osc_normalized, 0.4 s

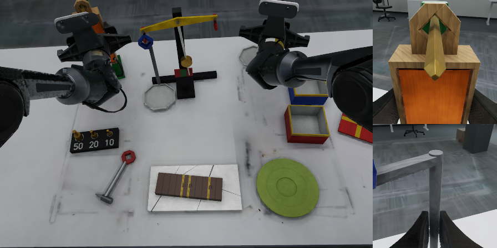R 590 -215 109, 92 -32 -23, -33 -94 0, 9. L 549 240 158, 95 27 -16, 27 -96 2, 59. Camera 17 -2 569, 52 5 -85, -2 -100 -7

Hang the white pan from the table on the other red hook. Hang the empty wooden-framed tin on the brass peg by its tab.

[-0.004, 0.002, 0.045, 0.002, 0.000, -0.001, 1.00, 0.012, 0.008, -0.011, 0.000, 0.000, 0.000, 0.00]
